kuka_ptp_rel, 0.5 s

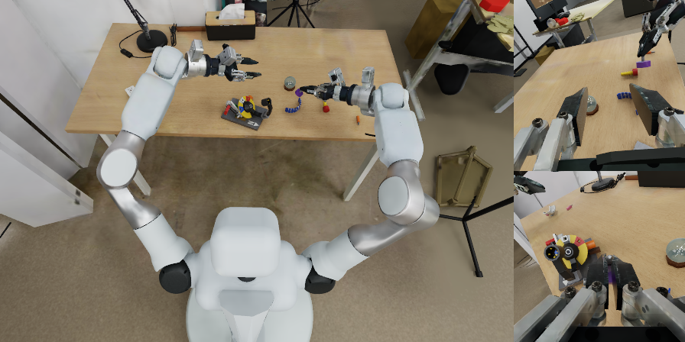R joints -80 -59 33 73 142 -21 -63, 598 -189 155, 48 81 -34, 76 -58 -29, 6. L joints 107 63 -87 -54 -104 15 61, 629 -25 216, 28 -91 -31, -95 -22 -24, 42. Camera -131 -18 877, 48 -1 -88, 0 -100 1

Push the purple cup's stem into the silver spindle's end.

R: PTP_REL {A1 -9.77, A2 -0.05, A3 10.25, A4 -7.21, A5 5.37, A6 1.15, A7 -3.26}
R: GRIP(0.0)
L: PTP_REL {A1 -0.15, A2 -0.31, A3 -0.65, A4 -1.72, A5 -1.31, A6 0.57, A7 -2.73}
L: GRIP(41.1)
